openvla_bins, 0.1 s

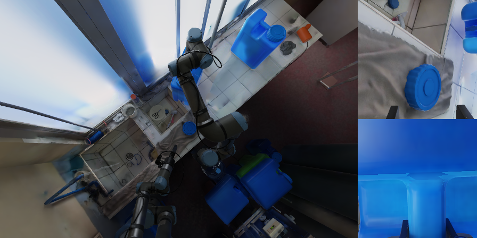R 74 -354 1045, 1 19 98, 93 36 -8, 33. L -33 226 1163, 25 -60 76, 29 -70 -65, 57. Camera 1378, 0 -18 -98

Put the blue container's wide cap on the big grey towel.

114 148 126 128 127 122 0 108 137 117 123 121 130 167
